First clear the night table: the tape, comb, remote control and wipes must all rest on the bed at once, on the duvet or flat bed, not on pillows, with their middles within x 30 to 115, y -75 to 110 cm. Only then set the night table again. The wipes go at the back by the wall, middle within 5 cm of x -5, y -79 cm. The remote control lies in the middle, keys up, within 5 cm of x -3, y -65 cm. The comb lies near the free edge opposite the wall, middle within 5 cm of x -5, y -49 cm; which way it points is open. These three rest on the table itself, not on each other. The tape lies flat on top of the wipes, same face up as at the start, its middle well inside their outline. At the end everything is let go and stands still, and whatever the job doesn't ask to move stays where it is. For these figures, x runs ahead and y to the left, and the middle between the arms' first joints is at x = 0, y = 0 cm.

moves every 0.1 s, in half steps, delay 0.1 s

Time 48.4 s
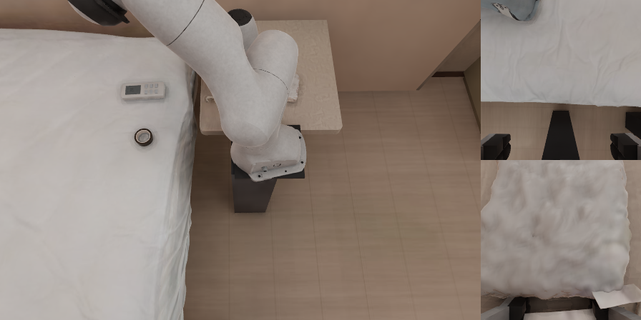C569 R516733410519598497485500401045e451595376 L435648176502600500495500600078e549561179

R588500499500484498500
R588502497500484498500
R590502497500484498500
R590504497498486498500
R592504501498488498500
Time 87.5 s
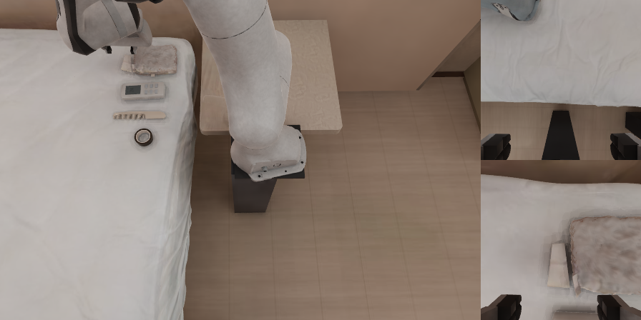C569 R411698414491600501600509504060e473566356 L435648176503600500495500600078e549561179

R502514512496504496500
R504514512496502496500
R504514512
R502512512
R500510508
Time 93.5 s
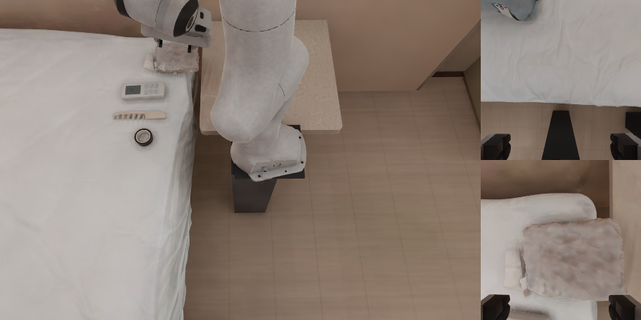C569 R452699419472596499596528500078e492559361 L435648176502600500495500600078e549561179

R530484482500498508500
R528486484500498508500
R528486484500498508500
R526486486500498508500
R528486486500498508500
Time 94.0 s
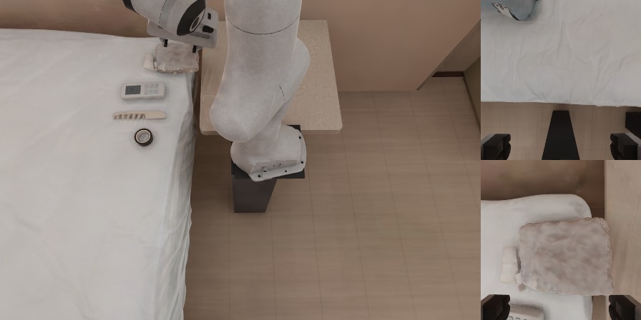C569 R456698418469595499595531501078e495558360 L435648176502600500495500600078e549561179

R522488486500498506500
R516488486
R510490486
R508492488
R508492488
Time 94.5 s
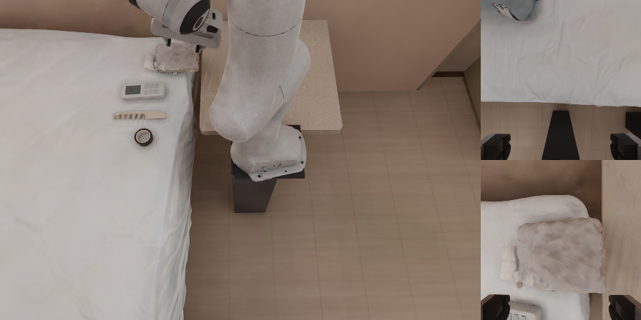C569 R458697418467594499594533501078e497557359 L435648176502600500495500600078e549561179

R508492488
R508492488
R506494492
R502496496
hold
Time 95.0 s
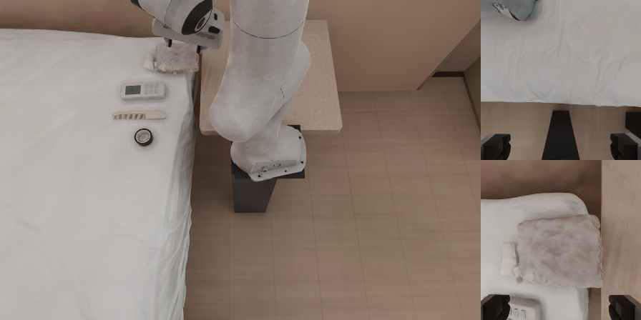C569 R459696417466594499594534501078e499557358 L435648176502600500495500600078e549561179

hold
hold
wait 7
R510514510500500514500
R520524518500500530500
R532534530500498542500
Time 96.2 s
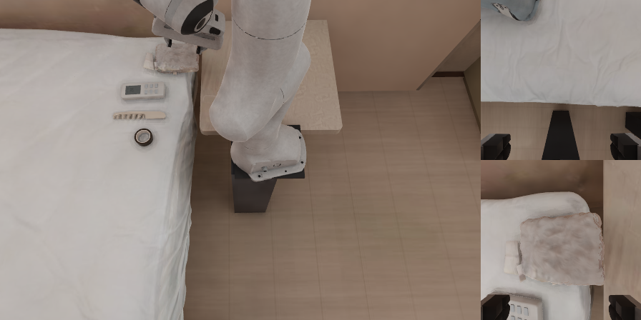C569 R459696416462592499592538501078e500557358 L435648176502600500495500600078e549561179

R541542544499500546500
R545546551497500548500
R545548551497500548500
R541556544497500548500
R538562538497500546500
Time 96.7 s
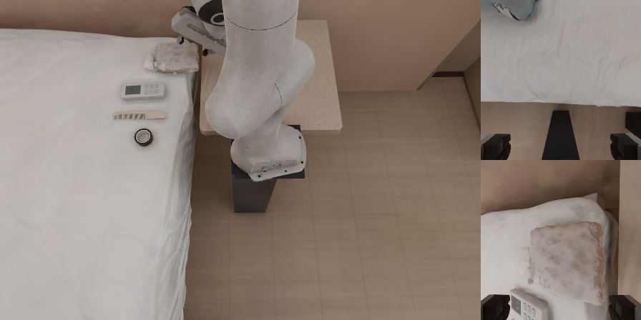C569 R465700421433574499574567503078e499560367 L435648176502600500495500600078e549561179

R530578528496500544500
R520590520494498542500
R512580512494498528500
R506576506494498520500
R500566500494498516500
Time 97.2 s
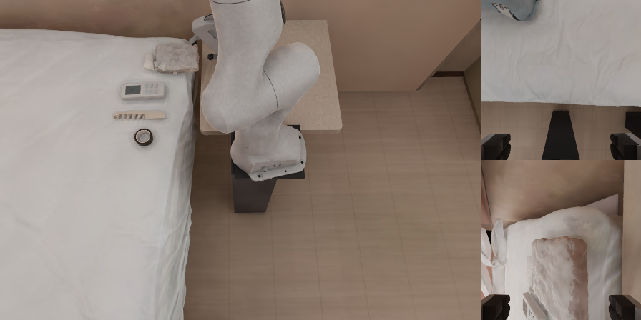C569 R469710425415553500553585503078e494570386 L435648176502600500495500600078e549561179

R484544498494498512500
R476530496494498508500
R470520496494498504500
R470512494494498504500
R474510494494498502500
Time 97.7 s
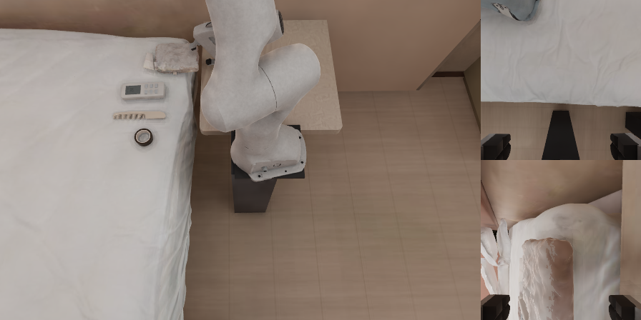C569 R466715426412548499548588503078e491577393 L435648176502600500495500600078e549561179

R478512492494500502500
R478512492492500500500
R478512490492500500500
R480512490492498498500
R486512490492498498500
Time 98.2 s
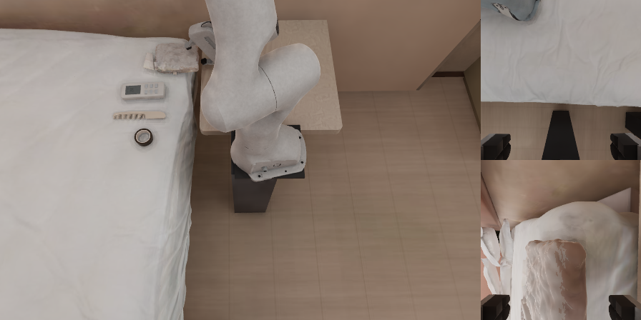C569 R463715426411546499546589504078e490577393 L435648176502600500495500600078e549561179

R490514492492498498500
R494514492492500498500
R496514492492500498500
R496514492492500498500
R496514492492500498500
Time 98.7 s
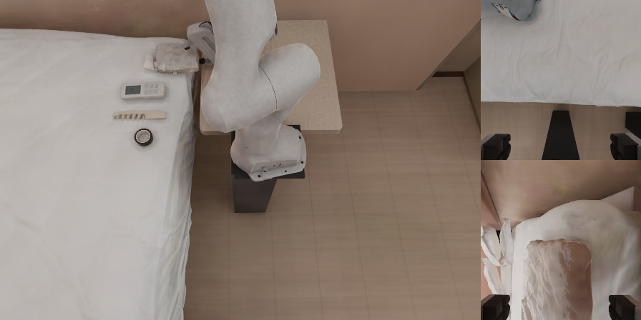C569 R462715426411546499546589504078e490577393 L435648176502600500495500600078e549561179

R498514492492500498500
R500512496494500498500
R502508500
R502504502
hold
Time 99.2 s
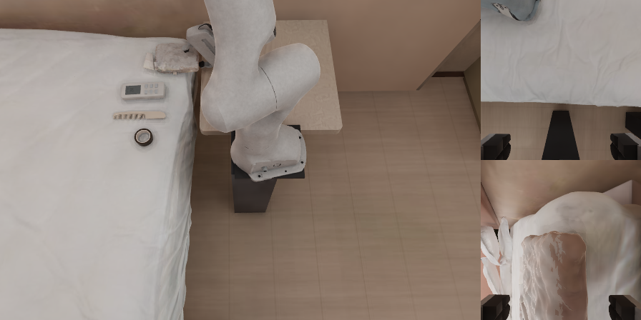C569 R461717425412547497547588502078e489578394 L435648176502600500495500600078e549561179

hold
hold
hold
hold
hold
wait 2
